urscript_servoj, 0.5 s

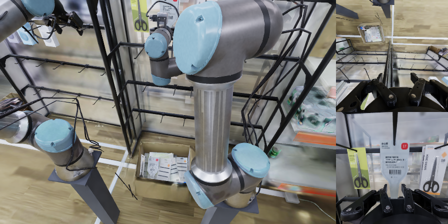R joints 122 -75 114 -207 -122 -174, 558 17 1113, 98 0 -17, 0 -100 -1, 49. L joints 73 -127 113 -103 -81 -16, 370 395 1145, 48 1 -88, -1 100 1, 87. Camera -346 -122 1453, 71 11 -70, 15 -99 0
servoj([2.1379, -1.3073, 1.9928, -3.6207, -2.1209, -3.0284]) # right
rq_move(112) # right
servoj([1.2700, -2.2147, 1.9653, -1.7928, -1.4180, -0.2706]) # left
rq_move(1) # left

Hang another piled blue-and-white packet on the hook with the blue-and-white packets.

servoj([2.2010, -1.3738, 2.0726, -3.6255, -2.1826, -3.0126]) # right
rq_move(116) # right
